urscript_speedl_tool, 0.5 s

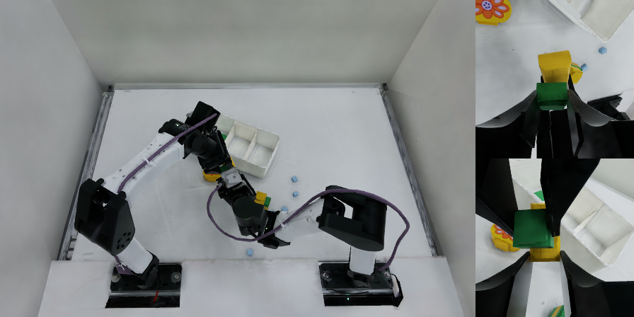R -12 839 441, -31 9 95, 89 -31 32, 30. L -39 805 456, 35 89 30, 88 -42 23, 31. Camera 969, 0 86 52, 100 0 0

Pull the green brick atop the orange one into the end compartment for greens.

speedl(in_tool([-0.001, 0.001, -0.003, 0.00, 0.00, 0.00]), a=5) # right
rq_move(255) # right
speedl(in_tool([0.001, 0.001, -0.005, -0.01, -0.01, 0.00]), a=5) # left
rq_move(255) # left
